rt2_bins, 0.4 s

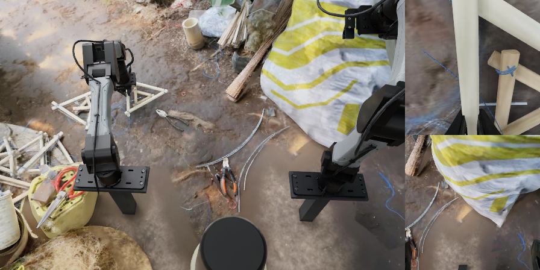R 275 -355 563, 47 -1 -88, 0 -100 1, 98. L 495 394 38, -2 -1 -100, 19 -98 0, 12. Camera -398 11 1135, 53 4 -84, 5 -100 -2

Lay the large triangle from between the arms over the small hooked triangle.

0 128 128 128 128 128 128 0 127 128 122 128 128 129 255
